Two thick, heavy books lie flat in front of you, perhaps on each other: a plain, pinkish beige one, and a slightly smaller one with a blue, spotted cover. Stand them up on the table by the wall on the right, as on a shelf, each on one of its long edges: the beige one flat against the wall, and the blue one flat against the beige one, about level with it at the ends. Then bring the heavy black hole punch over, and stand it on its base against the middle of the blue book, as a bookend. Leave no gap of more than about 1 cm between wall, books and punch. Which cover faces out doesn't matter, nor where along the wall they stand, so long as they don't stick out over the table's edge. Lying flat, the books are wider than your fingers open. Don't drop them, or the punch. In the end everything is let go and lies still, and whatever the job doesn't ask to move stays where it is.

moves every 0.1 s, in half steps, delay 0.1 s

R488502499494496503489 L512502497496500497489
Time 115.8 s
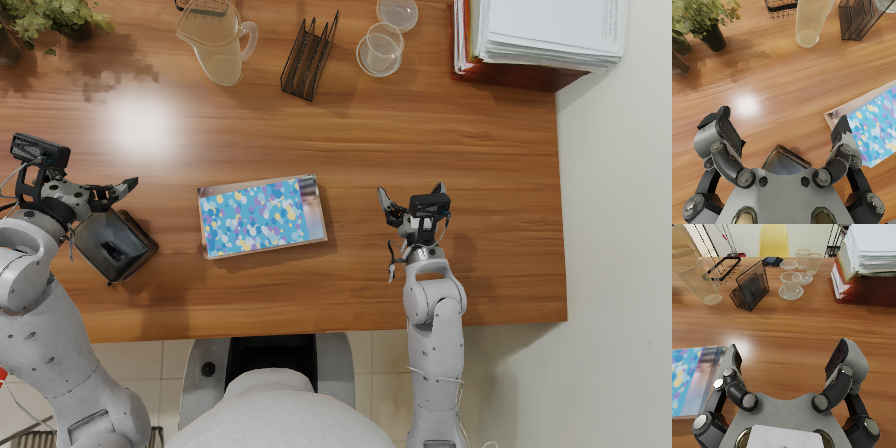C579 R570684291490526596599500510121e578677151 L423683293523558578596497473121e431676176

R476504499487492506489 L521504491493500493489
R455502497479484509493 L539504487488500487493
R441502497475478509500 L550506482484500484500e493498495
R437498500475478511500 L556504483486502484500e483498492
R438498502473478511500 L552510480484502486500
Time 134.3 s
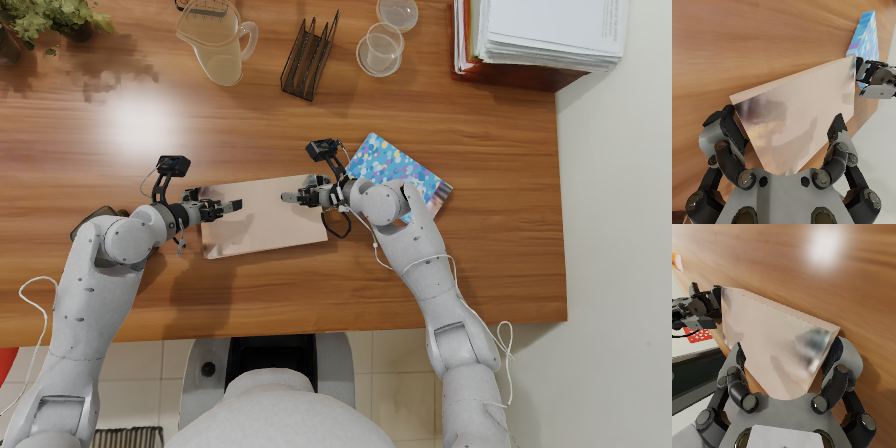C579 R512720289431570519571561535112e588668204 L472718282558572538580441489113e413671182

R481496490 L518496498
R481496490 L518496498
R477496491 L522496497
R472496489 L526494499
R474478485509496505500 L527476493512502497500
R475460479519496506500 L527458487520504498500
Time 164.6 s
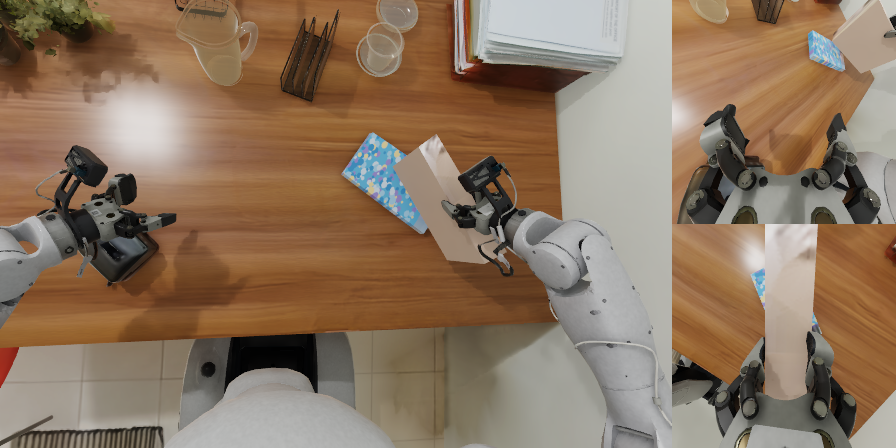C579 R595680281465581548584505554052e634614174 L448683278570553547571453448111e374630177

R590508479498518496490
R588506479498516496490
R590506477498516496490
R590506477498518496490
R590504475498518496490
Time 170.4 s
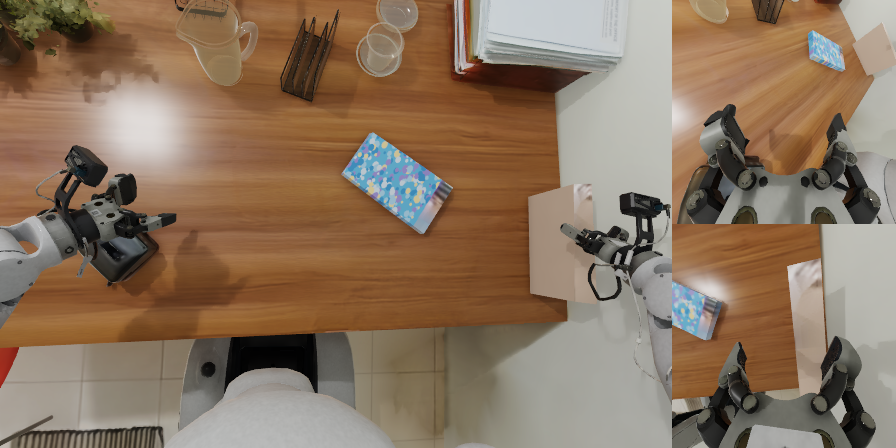C579 R668683266505586552598504483110e633598166 L448683278570553547571453448111e374630177

R430514537494512503500
R432522537494514503500
R430524539495512505500
R432532537495512505500
R436534540494514503500
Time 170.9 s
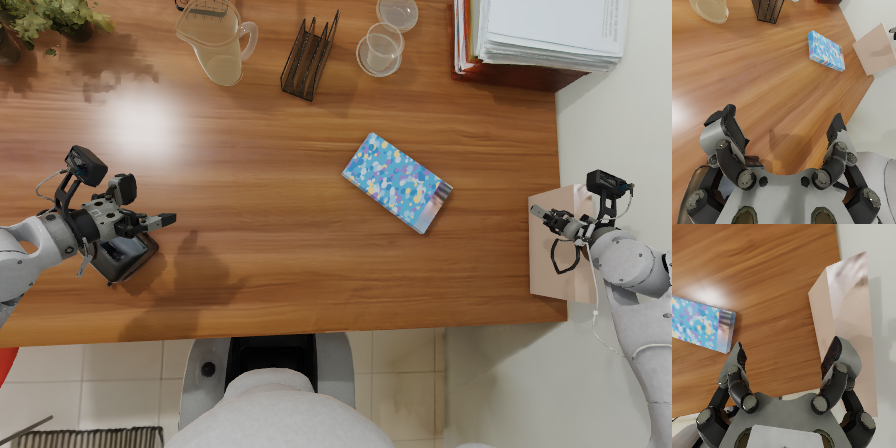C579 R653688274511588546595504469110e634608171 L448683278570553547571453448111e374630177

R436538540495514505500
R435538544497514506500
R441540542495514505500
R443540541495514505500
R441540542497514504500
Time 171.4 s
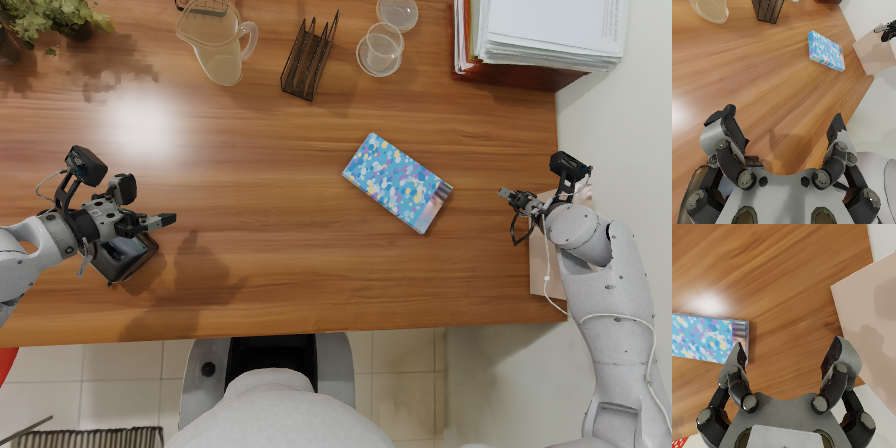C579 R640697283515591538589504455110e631626181 L448683278570553547571453448111e374630177

R441542542494514503500
R442542539494514503500
R443542541495514505500
R444542539494514503500
R444542539494514503500
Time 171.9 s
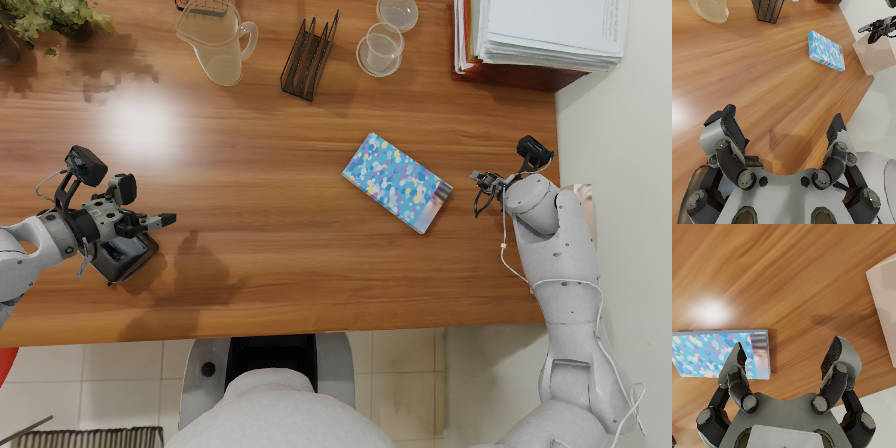C579 R628708292519593531582503442110e623639195 L448683278570553547571453448111e374630177

R446540535494512503500e452542552
R455532530494510503500e455538544
R461526525497510504500
R480514515498506502500
R485512512498504500500
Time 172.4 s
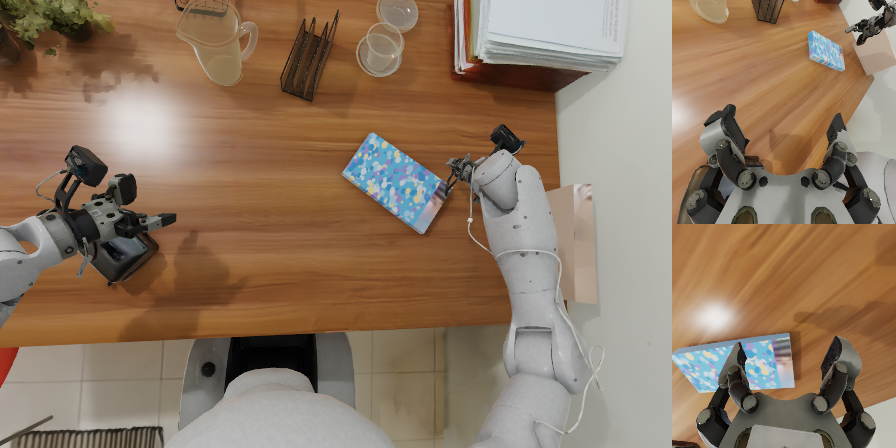C579 R618715299519595526576502435110e614646205 L448683278570553547571453448111e374630177

R487514510
R483514510498504500500
R489512509
R491510509498504498500
R491510507e479516511
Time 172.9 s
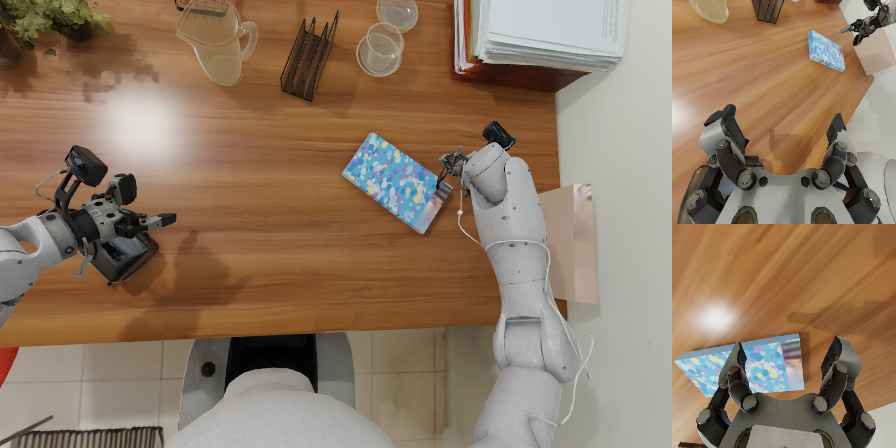C579 R615718301519595523574501433110e610648209 L448683278570553547571453448111e374630177

R489508507498504500500e479516509
R485512506
R492508503
hold
hold
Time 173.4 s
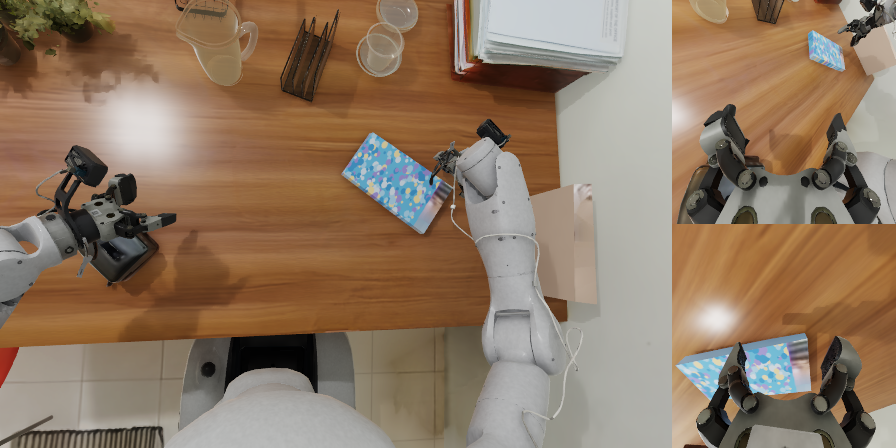C579 R613719302519596522573501431110e606650211 L448683278570553547571453448111e374630177

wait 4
R502516502
R504530503
R504552502
R502568504498498500500
R484552498
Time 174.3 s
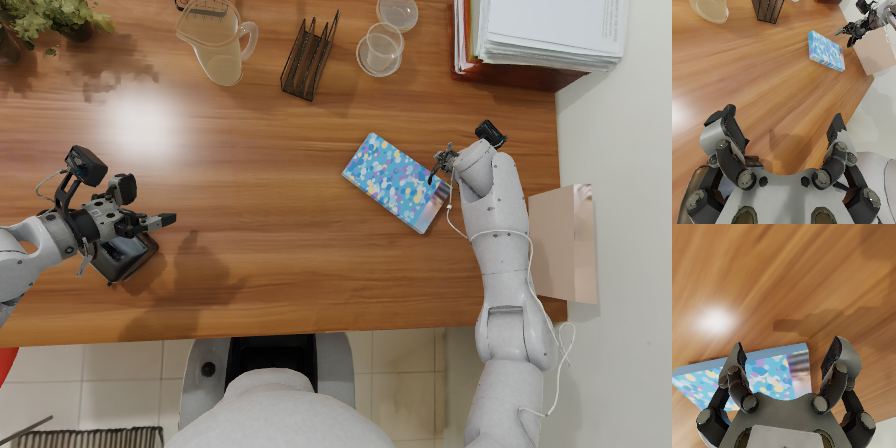C579 R615727304521595523573500432110e603652212 L448683278570553547571453448111e374630177

R463528496
R454510502500496502500e477522497
R450506504500492502500e477522497
R436506508501488506500
R425504511498484504500
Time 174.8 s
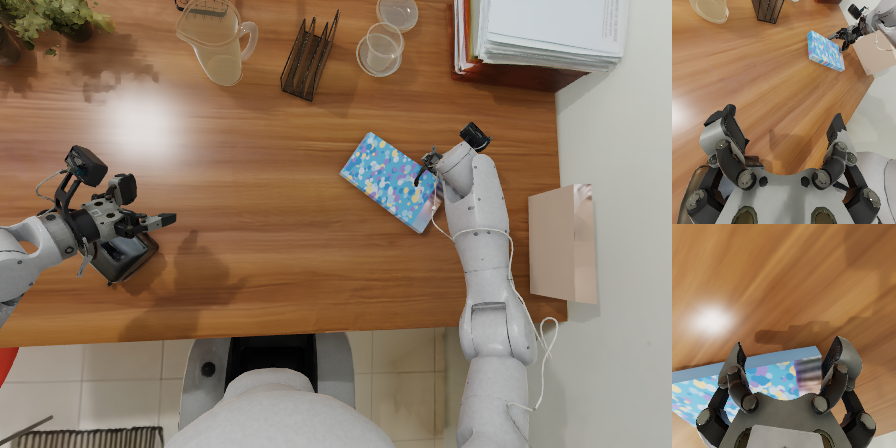C579 R607731305520595524575500434111e598656213 L448683278570553547571453448111e374630177

R427504511498484502500
R427502513500484502500
R427500511500482504500
R427500509498482504500
R426500507498482502500e466516504
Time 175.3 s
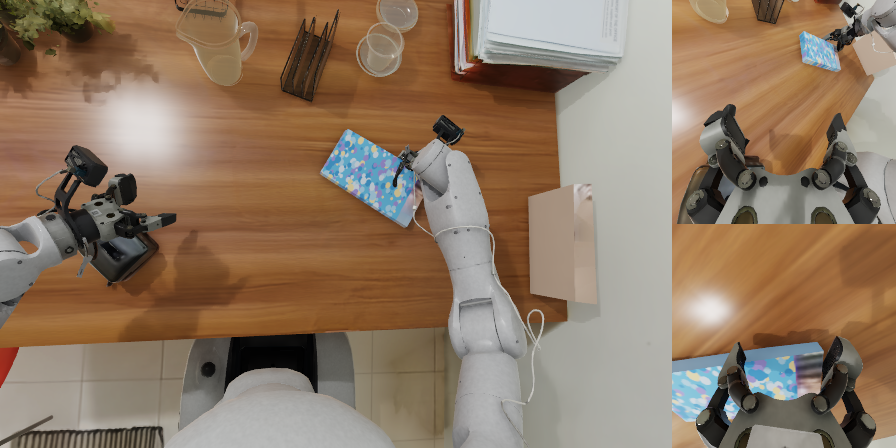C579 R592731308517595525583500445111e593657215 L448683278570553547571453448111e374631178

R426500505500482502500e464518502
R419506500499484506500 L521508508494502501500
R423506497498484504500 L540514513490502501500
R427504495498484502500 L557514523490502501500
R427504495498482502500 L564518526490502501500
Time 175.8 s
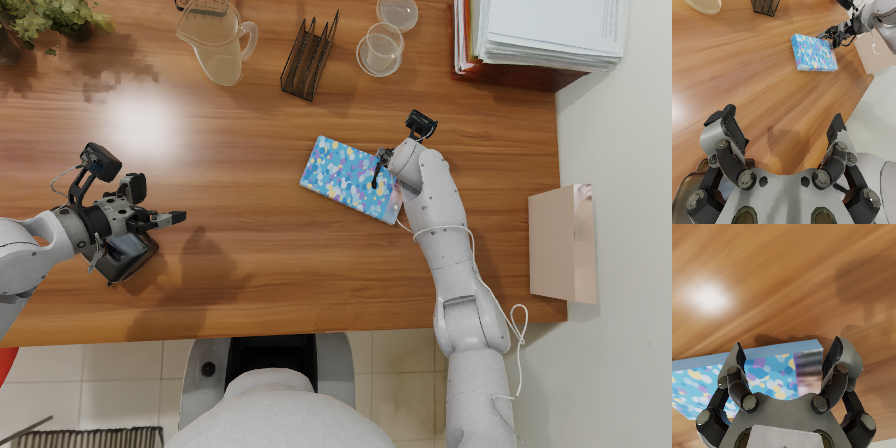C579 R577730309514595528590500456111e587659217 L455687279569558543572451450111e378637182

R427504493498482502500 L568518528490502499500
R426504491498482502500 L566518526488502499500
R426502489498482502500e469514498 L566518526488502501500
R428504487496482502500e469514498 L566518526488502501500
R452490490500484518500 L568518526488502501500
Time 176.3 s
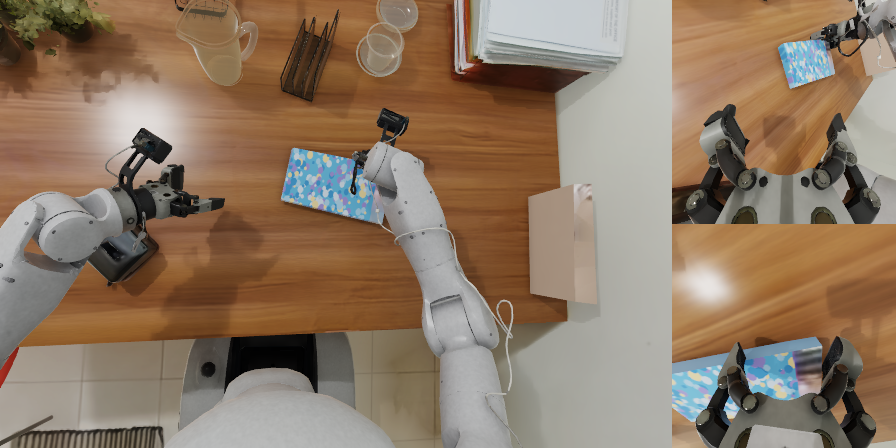C579 R562730309510595530595499469111e584661216 L471692285569563535571446455111e389650194

R482472498504482530500 L568520526488502501500e559538551
R512464501506486532500 L568520526488504499500e561532551
R520464498508486529500 L566520526486502500500
R516472482508486531500 L564520526486502502500
R515478472508486531500 L566520526488502501500
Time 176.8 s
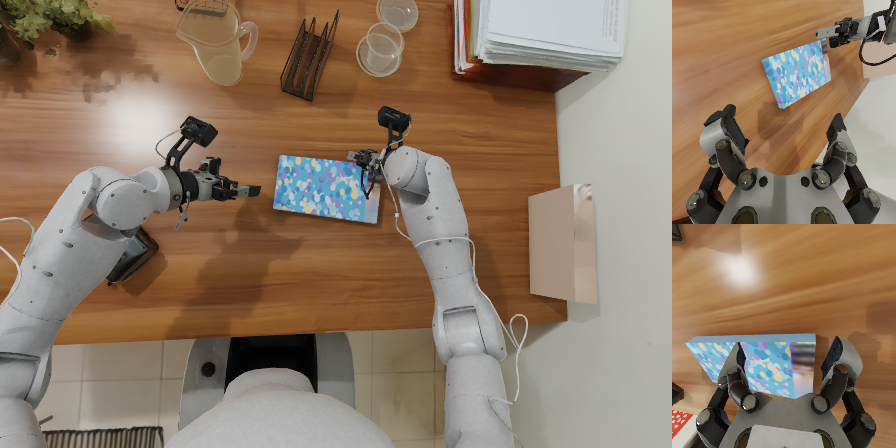C579 R559722308478591534595528486111e590663210 L488698291569567525571442461111e403657207

R514484462506486530500 L566520526488502501500
R513486458506486530500 L565522524486502502500
R511488458505488526500 L559520523488502501500
R512492462505490522500 L551516520490502503500
R506492469504492518500 L540512517492502503500
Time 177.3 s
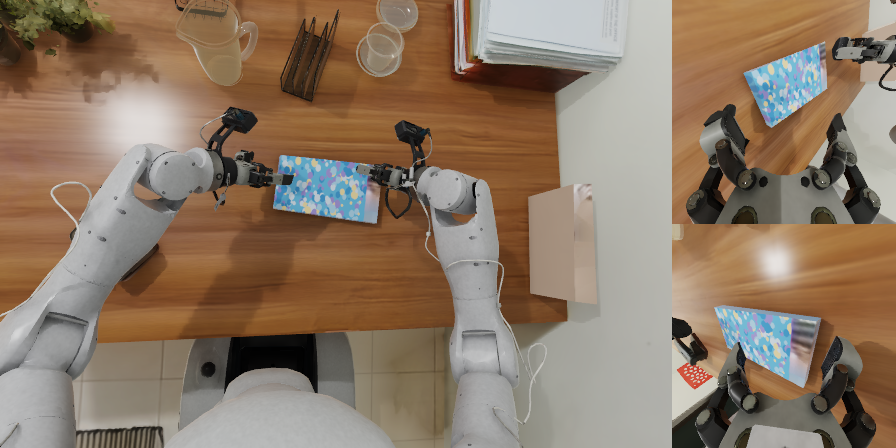C579 R559718300451580535585552500111e598665200 L503704297569571517571439466111e417658218

R508498481501496510500e520494483 L524506511
R504498485501496508500e519492490 L517506508496500500500e525502509
R504498483501494508500 L517508508e528502511
R504498483501494508500 L521504509496500500500
R505498487501496508500 L515504508
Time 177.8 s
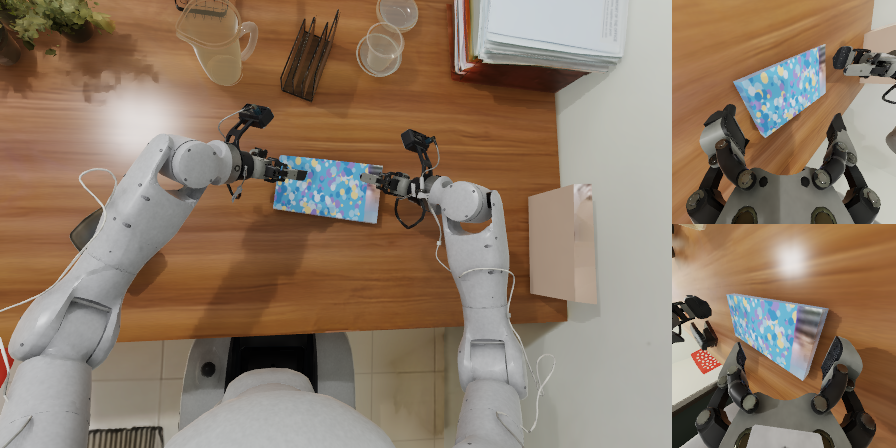C579 R559716296443575534580559505111e601665196 L509706299568572513572438468111e424657222

R505500489501498506500 L513504506498502500500
R505500487501498506500 L511506505
R503498488501496506500 L511504507496500500500
R505498489501496506500 L513504506
R503500492 L511502505
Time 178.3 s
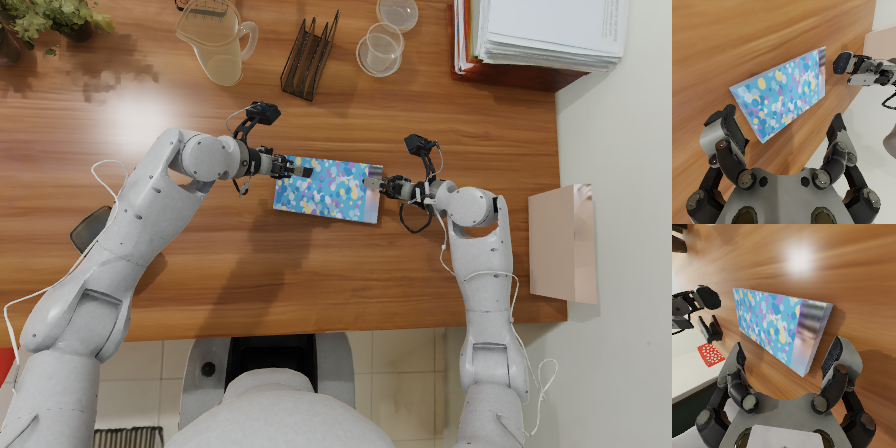C579 R559715294437570534576564508111e602665194 L512707300568572511572437470111e428656224

R503502494e512492497 L504500502
R502502496e512492499
R504502498
hold
hold
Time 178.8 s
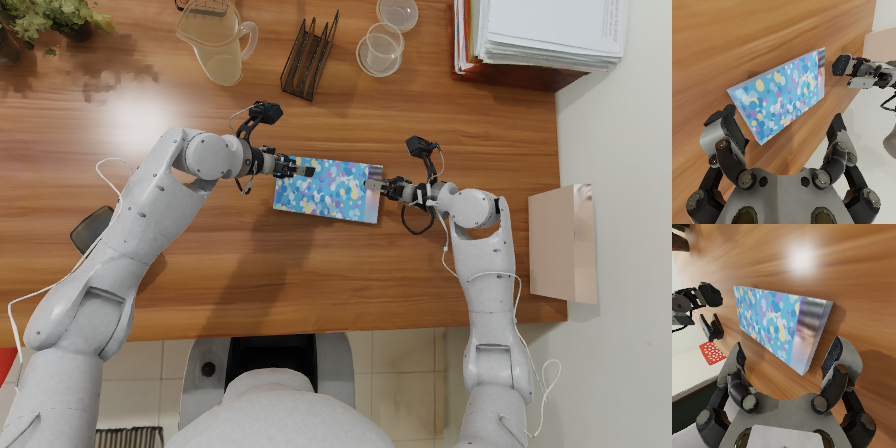C579 R560716294437570533576564508111e603664194 L512707300568572511572437469111e429656225

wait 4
R495506505 L503520506500498500500
R489514511500498500500 L505540509500494500500
R491512511 L506532503
R489510511500498500500 L508528497
R491510511 L510530499
R489512509500498500500 L510532497
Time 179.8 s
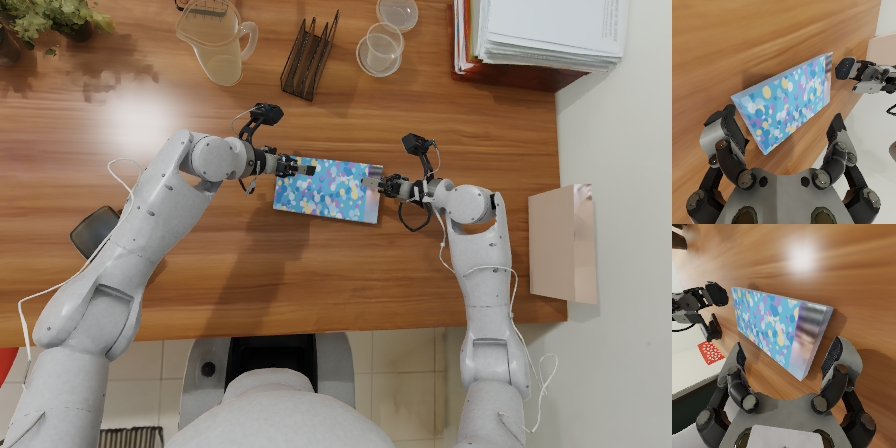C579 R558718296437570532576564509111e602664196 L514715302568572513572437471111e432656225

R493508507 L506520497
R491504505 L508508499
R488500503 L512502499
R486500502 L514500498
R486500504 L512500499
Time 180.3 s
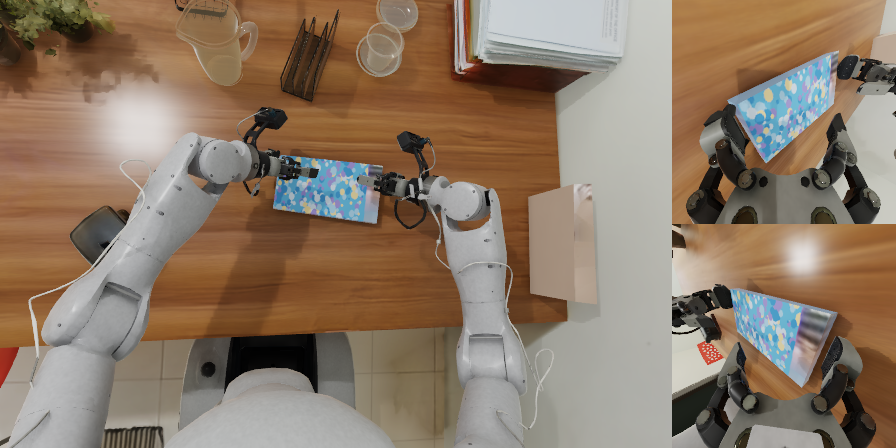C579 R556719297437571532576564510111e600664198 L515717302568572513573438471111e434656225

R486500504 L516500496
R486500504 L519498494
R486500502 L521498491
R484500502 L521500491
R486498502 L519498492
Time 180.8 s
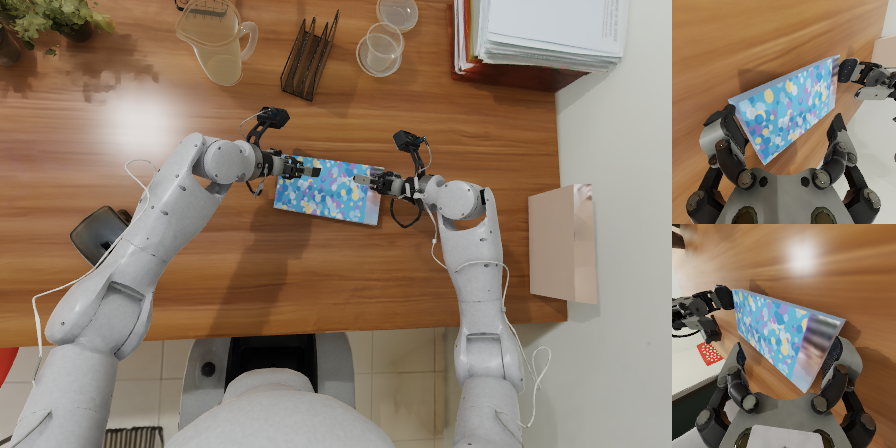C579 R554720297437571532577563509111e599665198 L517718302567573514574438472112e435656226

R486498500 L517496492
R486498500 L517494492
R486498500 L517494490
R486498500 L517494490
R488498499 L517494490
R488496499 L517494490
R486496500 L517494490
R482496500 L521494489
R478496501 L525496489
R479488496506498503500 L524486485504504498500
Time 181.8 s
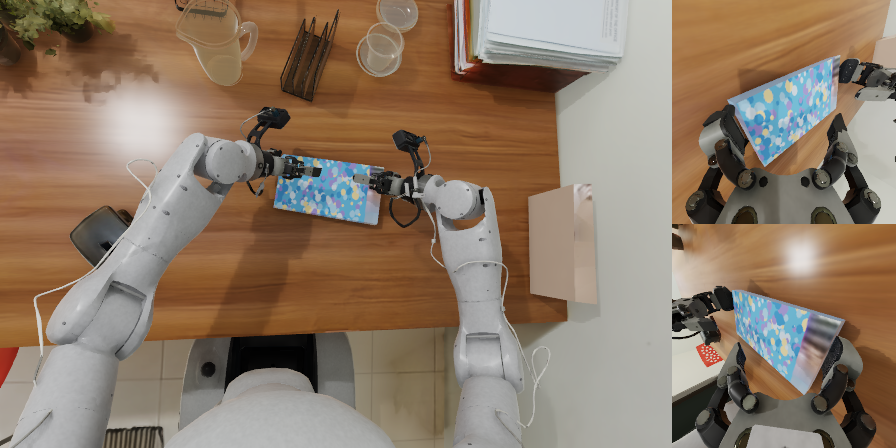C579 R554720298438572532577563508112e600665197 L517718302566574514574439472113e434657225

R479480492512496503500 L522476481509504495500
R480468482518496502500 L521464475519504492500
R477456481526496501500 L518458470523502491500
R478454470530496498500 L517454460527504491500
R478454464530496498500 L517452454529506492500
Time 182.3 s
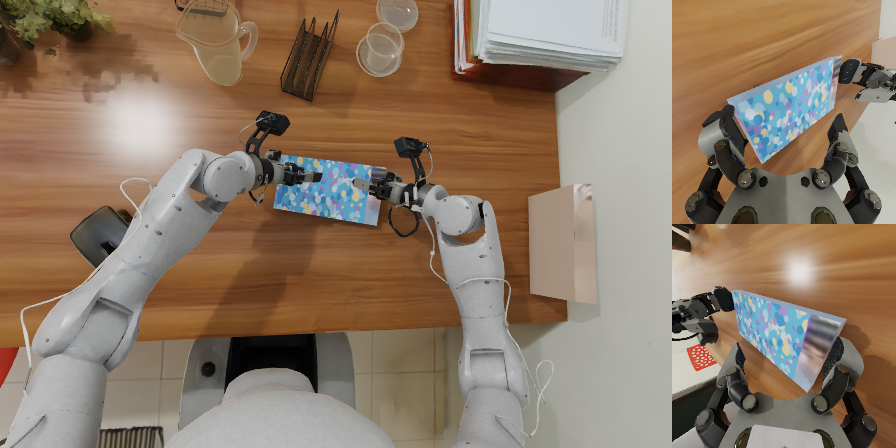C579 R554714295440567544579558519113e603666188 L516712299567569527573443462113e427661218

R476456455532496500500 L516454446531506492500
R476458449534496500500 L517456440533506490500
R475466443532496498500 L516462434531504490500
R474470439532494498500 L514466430531504492500
R474476435532494498500 L513474426529506492500
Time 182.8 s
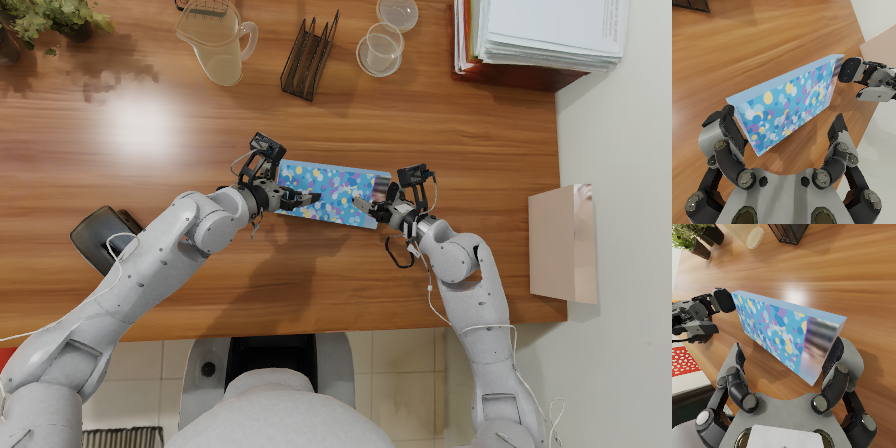C579 R552704285443553562581547535113e608664169 L515703288569556546572455447114e415666203

R474484435530496498500 L513480426529508490500e473514431
R474490437526496499500 L513488428527508491500e478512432
R475496441522494499500 L514492432521506491500
R476500455512494501500 L516496446511506495500
R477504459508496503500 L516500452509506495500
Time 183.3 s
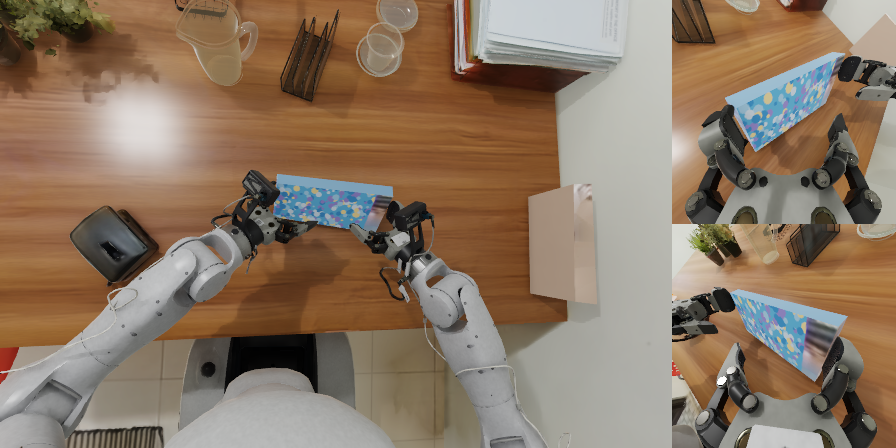C579 R551700275444539573583534545113e610660153 L513700278571541557570466437114e408667190

R477506460510494501500 L516502452510506497500
R477508462508494501500 L517504454508506497500
R480508472502496502500e487502479 L517504462503506496500
R481508474502496504500e487502479 L518506464502506496500
R478510472502496504500 L517506462502508498500
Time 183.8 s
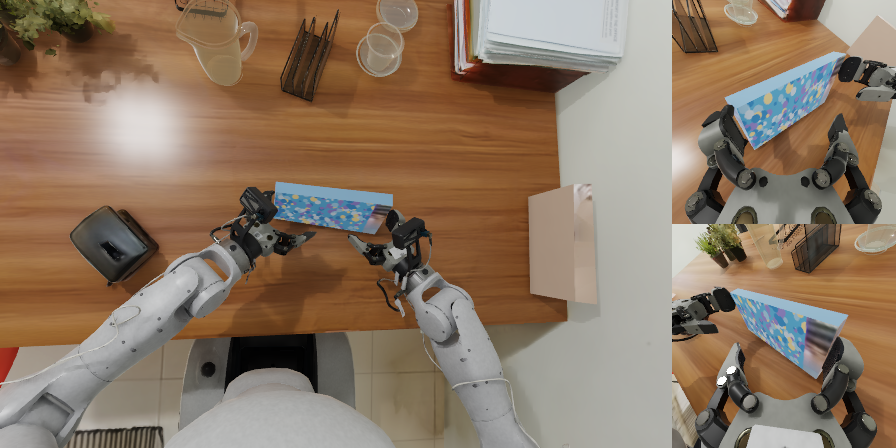C579 R550700271445533577583528548113e609659148 L513700274571534561570471434114e406667186

R480510470502496502500 L517508460504508498500
R480512472502494502500 L517508462502506498500
R481512474502494502500 L518508464500506496500
R481512474502496502500 L518510464502506496500
R479512478 L518510466500508498500
